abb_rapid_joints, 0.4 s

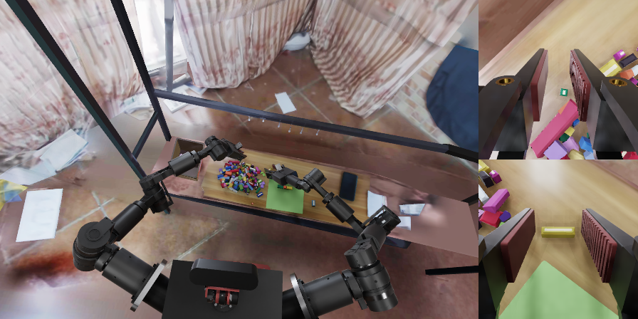R joints -69 60 68 -96 34 51 19, 610 -154 26, 57 36 -74, 54 -84 1, 42. L joints 20 94 -48 -36 -49 55 1, 669 4 46, 33 -39 -86, -78 -63 -1, 20. Camera -89 -27 1435, 46 3 -89, 10 -99 2
T_ROB_R: MoveAbsJ [-69.0,60.4,68.3,-96.0,33.7,51.5,19.3], vmax, fine, tool0;
T_ROB_R: g_MoveTo 42.3;
T_ROB_L: MoveAbsJ [20.0,93.8,-48.0,-35.5,-48.7,54.6,0.9], vmax, fine, tool0;
T_ROB_L: g_MoveTo 20.0;

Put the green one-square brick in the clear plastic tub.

T_ROB_R: g_MoveTo 44.6;
T_ROB_L: MoveAbsJ [20.4,94.0,-47.8,-34.9,-48.6,53.9,1.4], vmax, fine, tool0;
T_ROB_L: g_MoveTo 21.6;
